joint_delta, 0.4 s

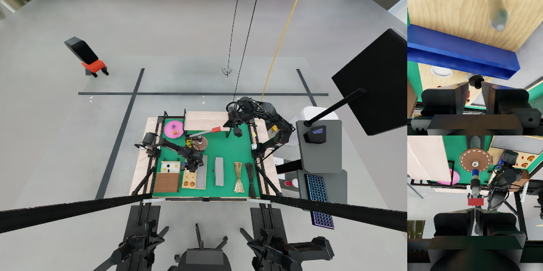R joints -20 87 114 -73 -19 -18, 65 -111 397, -7 74 -67, -100 -10 0, 0. L joints -11 110 62 -26 30 60, -160 106 34, -55 -14 -82, 25 -97 0, 19. Camera -281 18 1024, 41 0 -91, 1 -100 0

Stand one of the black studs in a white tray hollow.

L500499499502500499515
